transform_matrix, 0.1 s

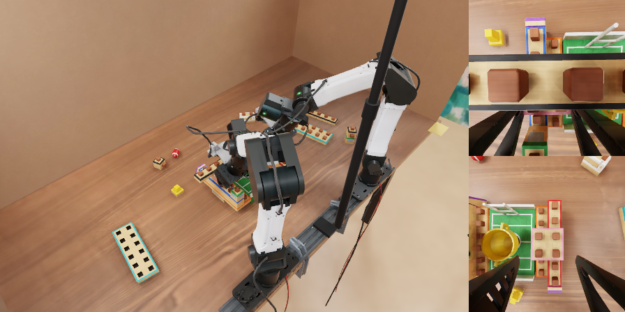R 295 -73 123, 41 0 -91, 0 -100 0, 83. L 298 120 88, 40 1 -92, -1 -100 -1, 63. Camera -251 601 912, 52 -48 -70, -68 -73 0
right matrix: 0.910 -0.005 0.414 0.295 -0.005 -1.000 -0.002 -0.073 0.414 -0.001 -0.910 0.123; gripper: 0.083
left matrix: 0.918 -0.010 0.397 0.298 -0.013 -1.000 0.006 0.120 0.397 -0.011 -0.918 0.088; gripper: 0.063

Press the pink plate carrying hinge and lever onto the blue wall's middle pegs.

right matrix: 0.911 -0.005 0.413 0.295 -0.004 -1.000 -0.002 -0.073 0.413 0.000 -0.911 0.123
left matrix: 0.930 -0.012 0.368 0.286 -0.012 -1.000 -0.001 0.124 0.368 -0.004 -0.930 0.075; gripper: 0.051
